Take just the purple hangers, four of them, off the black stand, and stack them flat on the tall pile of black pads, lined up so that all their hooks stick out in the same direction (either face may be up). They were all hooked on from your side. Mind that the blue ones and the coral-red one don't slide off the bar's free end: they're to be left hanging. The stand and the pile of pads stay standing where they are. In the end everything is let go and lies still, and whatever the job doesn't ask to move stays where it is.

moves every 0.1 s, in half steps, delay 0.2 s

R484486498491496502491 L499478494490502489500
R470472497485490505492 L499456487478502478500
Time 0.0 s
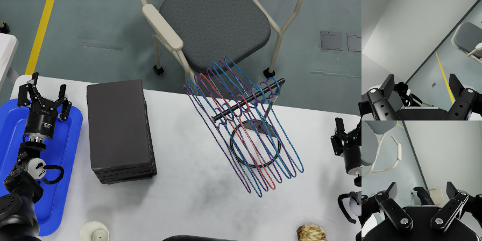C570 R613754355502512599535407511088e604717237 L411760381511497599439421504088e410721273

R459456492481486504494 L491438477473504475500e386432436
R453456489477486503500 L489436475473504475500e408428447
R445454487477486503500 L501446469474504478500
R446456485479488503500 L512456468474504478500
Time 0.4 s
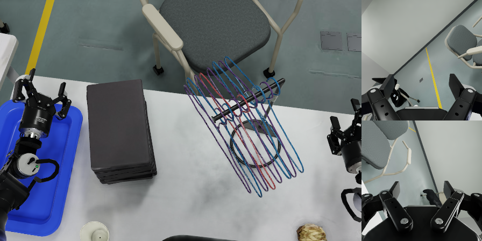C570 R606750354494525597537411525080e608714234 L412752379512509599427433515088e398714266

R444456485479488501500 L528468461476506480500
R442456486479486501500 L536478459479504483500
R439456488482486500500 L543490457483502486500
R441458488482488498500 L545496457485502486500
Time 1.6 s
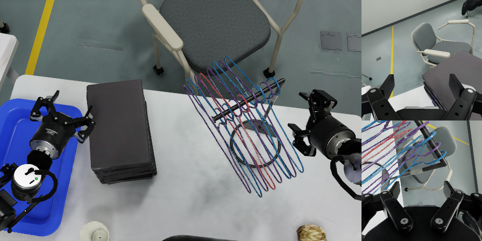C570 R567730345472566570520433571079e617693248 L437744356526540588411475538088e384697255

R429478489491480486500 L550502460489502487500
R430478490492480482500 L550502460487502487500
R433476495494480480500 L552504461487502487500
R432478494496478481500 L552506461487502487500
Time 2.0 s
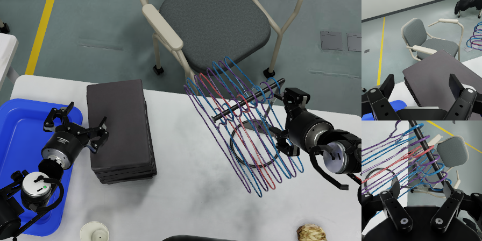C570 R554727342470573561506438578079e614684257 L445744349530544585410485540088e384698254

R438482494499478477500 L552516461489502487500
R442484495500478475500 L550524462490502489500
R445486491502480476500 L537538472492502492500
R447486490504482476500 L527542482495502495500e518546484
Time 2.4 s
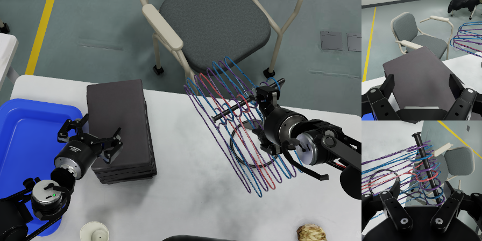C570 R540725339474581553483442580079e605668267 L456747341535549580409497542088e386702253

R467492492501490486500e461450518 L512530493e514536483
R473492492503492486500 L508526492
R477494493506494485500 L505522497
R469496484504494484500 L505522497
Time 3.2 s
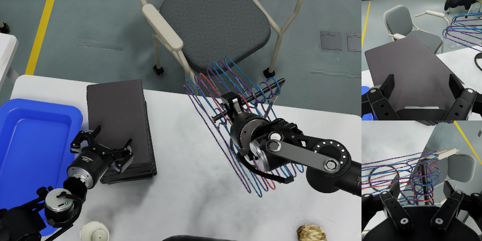C570 R529723335484583553464445575079e591654274 L460756338537550579410500543088e389710251

R490498491504500493500 L501512496
R490498491504498493500e471468499 L501510496
R489498493503498495500e470464497 L500506498
R489496495504498493500 L502508499
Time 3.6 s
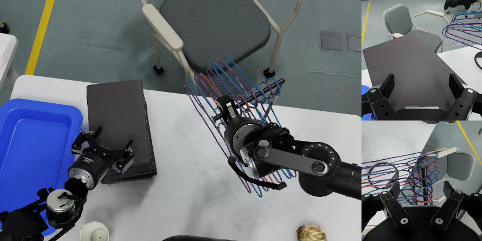C570 R527723333488583555461445574079e587650275 L460757338537550579410500543088e390712249

R493498496 L502506500
R496498499 Le506510491
Re493488496 Le504510491
Re495490497 L500504498
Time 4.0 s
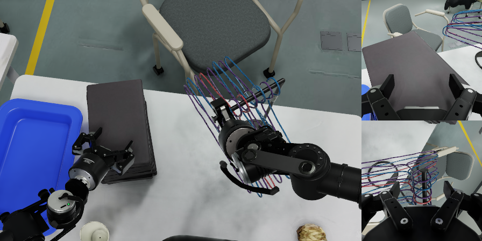C570 R525723332490582556459445573079e582645274 L460758338537549579410500543088e391713249

hold
hold
hold
hold
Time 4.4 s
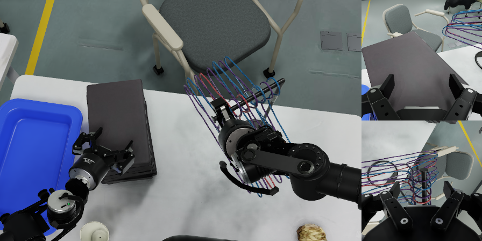C570 R525723333490582556458445573079e582644274 L460759338537550578410500543088e391714248

hold
hold
L500506500
L500510500
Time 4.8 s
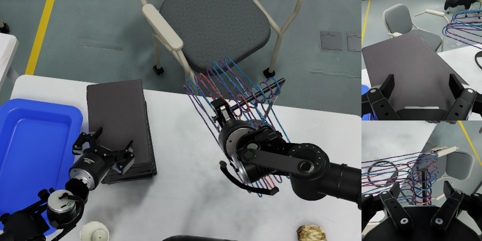C570 R525723332490582556459445573079e582644274 L460759338537550578410500543088e391714248

L500510498
L500510498
L500512498
L500512498e507512489
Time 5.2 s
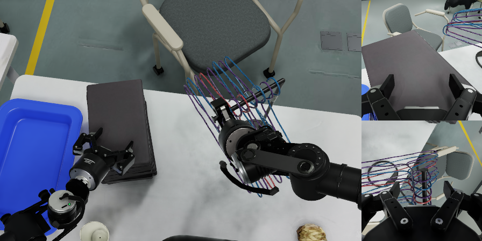C570 R525723332490582556459445573079e582644274 L460760338537549579410500543088e392715248

L500506498e507510489
L500504498
hold
hold
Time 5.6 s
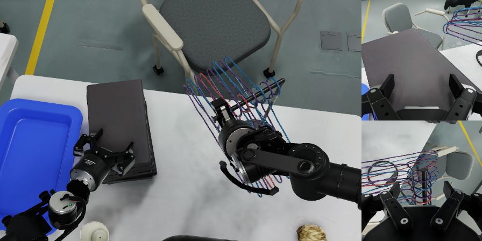C570 R525723332490582556458445573079e582644274 L460762338537550579410500543088e393716247

hold
L500504500
L500510500
L500508500
L502510499
L502512499
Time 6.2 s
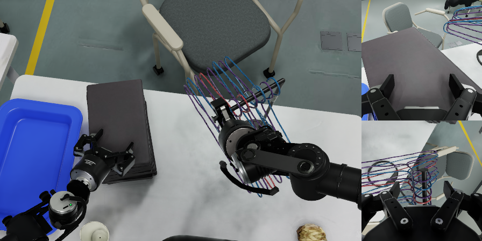C570 R525723332490582556458445573079e582644274 L460763338537550579410500543088e393716247

L502510499
hold
hold
hold
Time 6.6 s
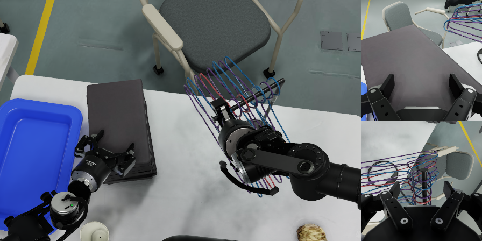C570 R525723332490582556458445573079e582644274 L460764338537550579410500543088e393717247

hold
L500504500
L500506500
L500508500
L500508500
L500508500
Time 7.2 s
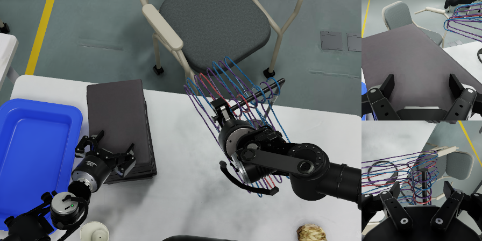C570 R525723332490582556458445573079e582644274 L460765338537549579410500543088e394717247

L499508498
L499508498
L499506498
L499506498
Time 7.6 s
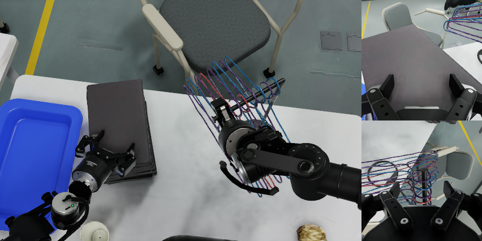C570 R525723332490582556458445573079e582644274 L461765338537549579410500543088e394718247

L499506498
L499506498
L499506498
L499506498
L499506498
L499506498
L499506498
L499506498
L499492498
L499476498
L498466516500494500500
L498466534502486500500
L504476552502480499500
L509488560500478498500
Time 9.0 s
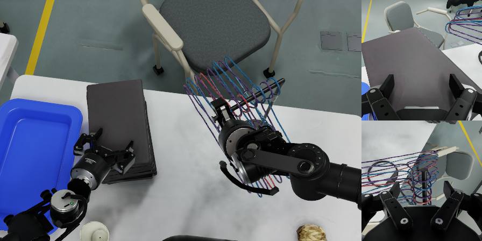C570 R525723332490582556458445573079e582644274 L459761341532550580408499538088e396719249

L507494565500476498500e568558524
L510492564503478497500e573556521
L512498536501486496500
L509502531500488498500
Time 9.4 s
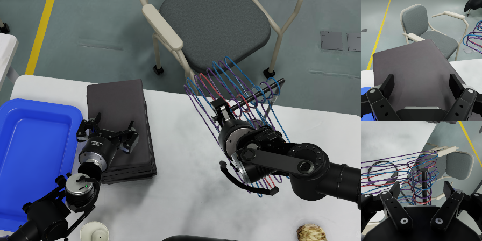C570 R525723332490582556458445573079e582644274 L459760353519550585403499523088e404727254

L500504535500486500500
L504502534500488498500e551526510
L506506520500494498500e542524496
L509520504
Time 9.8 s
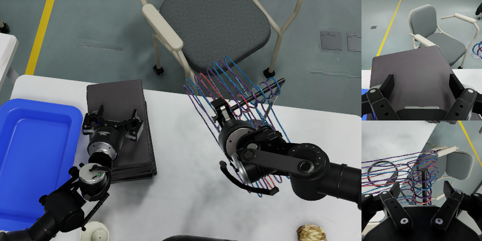C570 R525723332490582556458445573079e582644274 L460760359513549586401499515088e412731256

L502522500
L498516501
L500510500e519512488
L500508500e524514485
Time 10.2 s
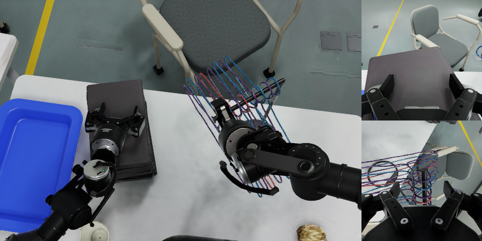C570 R525723332490582556458445573079e582644274 L460763361512549586401500513088e417734256

L503514497
L501516496
L498512500
L500508498
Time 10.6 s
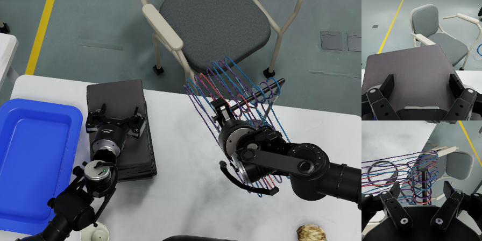C570 R525723332490582556458445573079e582644274 L460765361512549586401500513088e420736254

L500508498e509504496
L500506498e509504496
L501506496
L501506496
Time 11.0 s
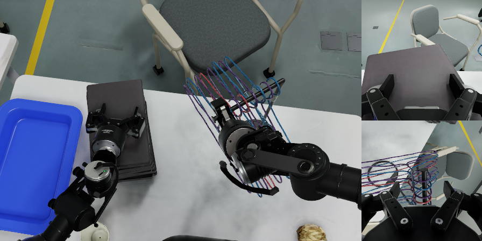C570 R525723332490582556458445573079e582644274 L460765361512548587401500513088e420736253

L501506496
L501506496
L501506496
L500506498
L500506498
L500506498
L500506498
L500506498
L500490498
L500476498
L498464516
L496456536
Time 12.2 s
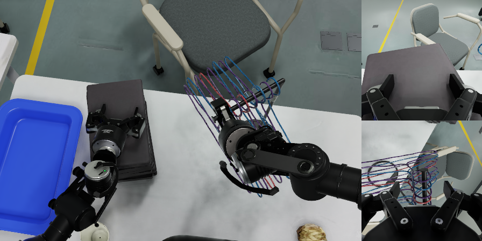C570 R525723332490582556458445573079e582644274 L461765360512551585401500514088e421736254

L495466554
L496480563
L496484544
L497486538
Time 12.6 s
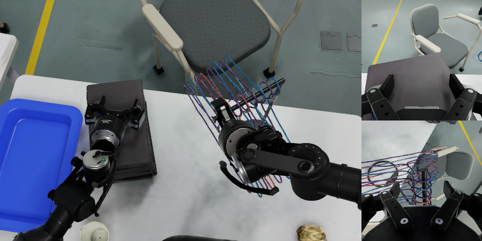C570 R525723332490582556458445573079e582644274 L460761367512551585401500514088e421735258

L498496536
L498494536
L501498523
L501504515
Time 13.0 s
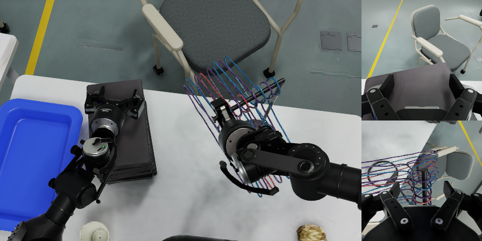C570 R525723332490582556458445573079e582644274 L459762374512551585401500513088e423733264

L500508508
L501504506
L501496506
L501496506
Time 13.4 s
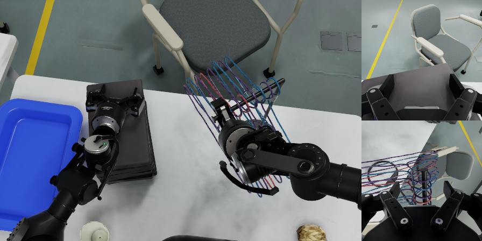C570 R525723332490582556458445573079e582644274 L459765375512551585401500513088e424733265

L499500506
L499504504
L500506502
L500506502
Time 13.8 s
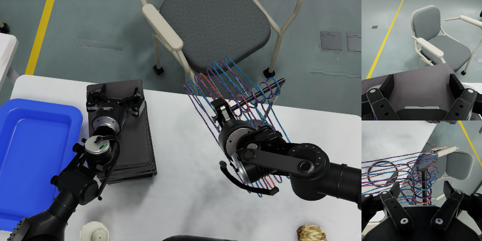C570 R525723332490582556458445573079e582644274 L460765376512549586401500513088e424733265

L500506500
L500506500
L500504498
L500504498
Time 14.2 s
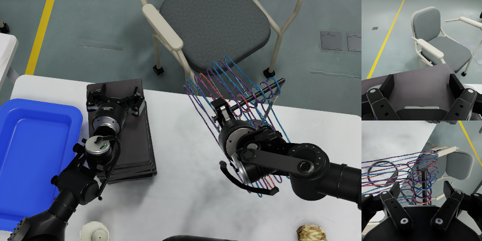C570 R525723332490582556458445573079e582644274 L459765376512549587401500513088e424733265

L500506498
L500506498
L500504498
L500504498
L500506498
L500504498
L500504498
L500506498
L500490498
L500474498
L518464494500504500500
L533456491504506501500
L551470483504512499500
L563482478504514499500
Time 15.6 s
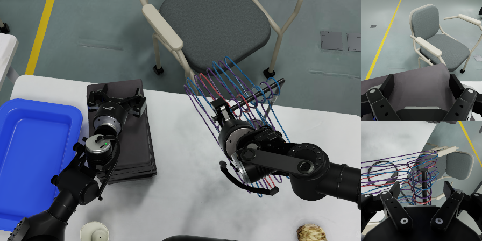C570 R525723332490582556458445573079e582644274 L463762374513551585401500516088e424733265

L564490474502514500500
L565488476502516499500e501498506
L565488476504516499500e498496508
L556486482504514499500
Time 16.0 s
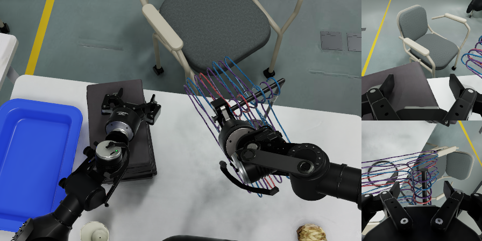C570 R525723332490582556458445573079e582644274 L475761369522551583403500525088e425734265

L533486491504508499500
L533488491504506499500
L535490490504508501500
L538490488502508499500e502496511
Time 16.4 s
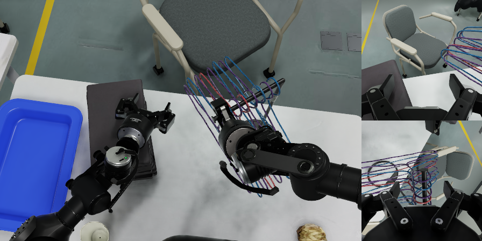C570 R525723332490582556458445573079e582644274 L484761364529551581406500533088e426734265

L521488497504504499500
L507496506
L501504506
L503508503502502500500
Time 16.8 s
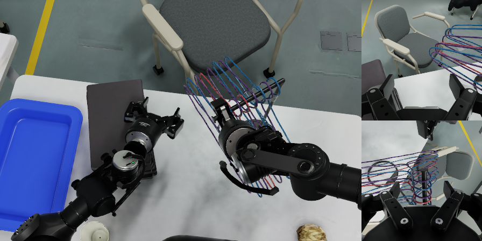C570 R525723332490582556458445573079e582644274 L490762362532550580407500537088e426734266

L503506503
L501502504
L499500506
L501502504
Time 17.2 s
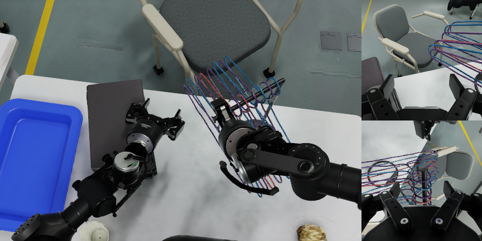C570 R525723332490582556458445573079e582644274 L491765362533551580408500538088e427734266

L501504504
L501502504
L499498504
L499496504
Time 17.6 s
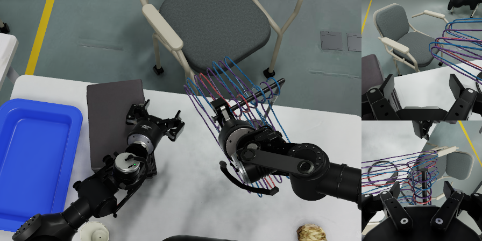C570 R525723332490582556458445573079e582644274 L491767362533550580408500538088e427734266

L499494504
L499494504
L499496504
L499496504
L499496504
L499496504
L499496504
L500496502
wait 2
L500482500
L500468500
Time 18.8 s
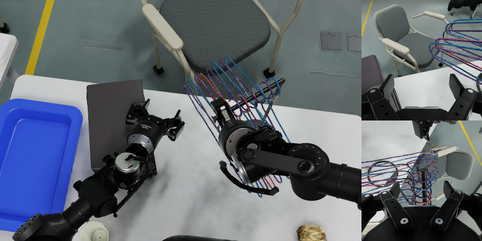C570 R525723332490582556458445573079e582644274 L491766362533550580408500538088e427734266

L494464480
L489468460
L483488441
L483500434
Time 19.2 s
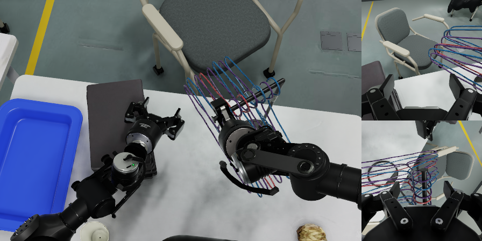C570 R525723332490582556458445573079e582644274 L490760360533549581408500538088e425734265

L488508454
L489508460
L489506460
L489510458
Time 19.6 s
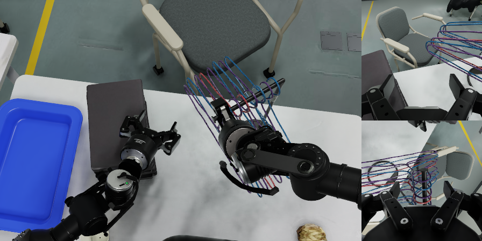C570 R525723332490582556458445573079e582644274 L488759349533549581407500538088e421735257

L492508473
L495514485e504508472
L498518491e510508476
L500526490
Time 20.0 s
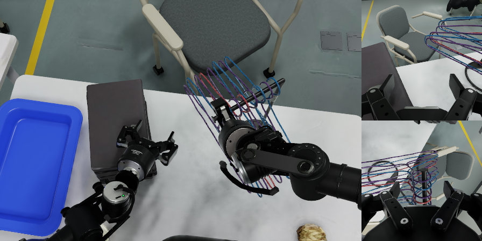C570 R525723332490582556458445573079e582644274 L486760344533549581408499538088e419736252

L499520494
L499514494
L501514496
L501516496e507504487
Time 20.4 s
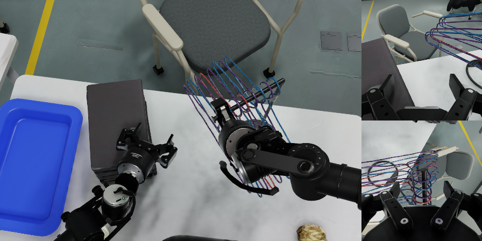C570 R525723332490582556458445573079e582644274 L486763343533549581407500538088e420737249

L500516498e510506486
L501516496
L501510496
L501506496
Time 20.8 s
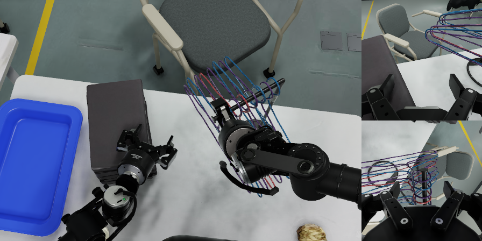C570 R525723332490582556458445573079e582644274 L486765343533549581408499538088e421737248

L501506496
L500506498
L500506498
L499506496
L499506498
L499506498
L500506498
L500506498
L499504498
L499504498
L499504498
L500490498
L500474498
L512464491
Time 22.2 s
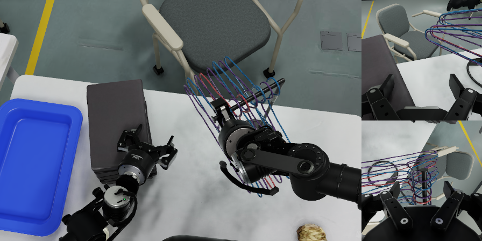C570 R525723332490582556458445573079e582644274 L486765343533550580408499538088e421737248

L525458483
L534476477
L532490479
L526496484
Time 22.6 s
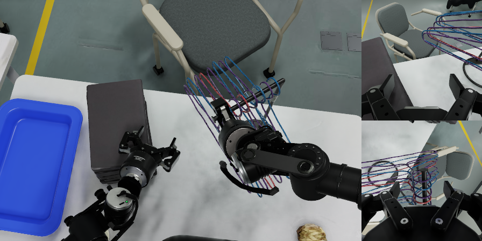C570 R525723332490582556458445573079e582644274 L488761340532551580408499538088e423738247

L514504493
L504510499
L502512500e507502487
L501508502e509504488
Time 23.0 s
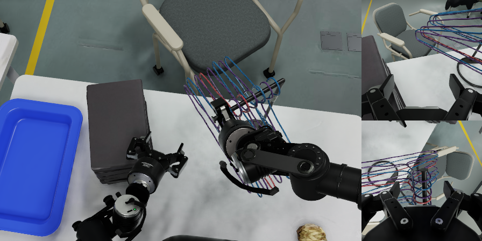C570 R525723332490582556458445573079e582644274 L493763337533550580408500538088e426739245

L501506502
L500504502
L499504504
L501504502
